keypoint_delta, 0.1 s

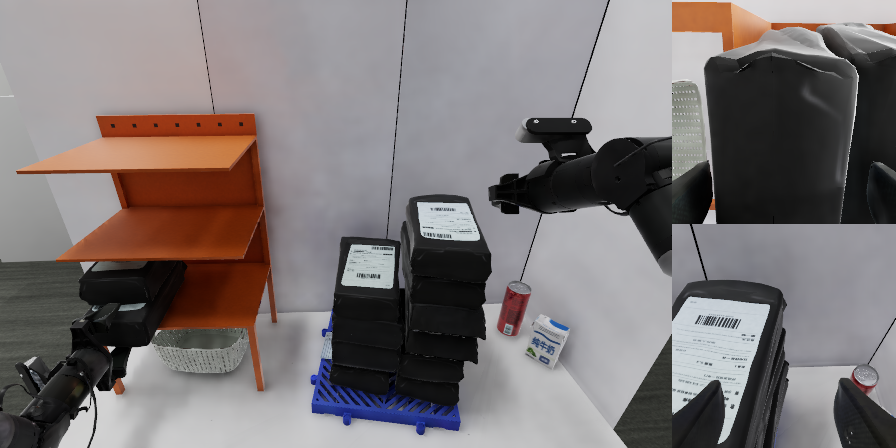R 278 204 492, -2 48 88, 100 -1 2, 55. L -411 457 483, -1 2 100, -1 -100 2, 81. Camera 683, 0 45 89, 100 1 0

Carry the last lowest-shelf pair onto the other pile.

R500500500504500500495500500 L499501500501506501499497499
